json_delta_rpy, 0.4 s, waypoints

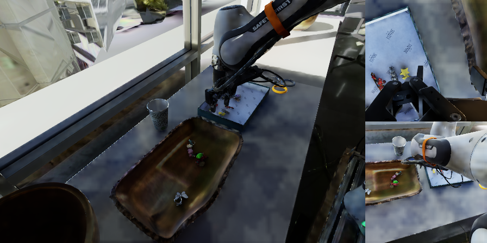R 540 34 105, -1 3 -100, 20 98 2, 67. Camera 203 568 574, 54 -53 -66, -72 -69 -4

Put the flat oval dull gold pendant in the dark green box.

{"arm": {"position": {"x": -61.5, "y": 150.1, "z": -11.1}, "rotation": {"roll": -1.6, "pitch": -0.6, "yaw": 7.4}, "grip": 0.74}}
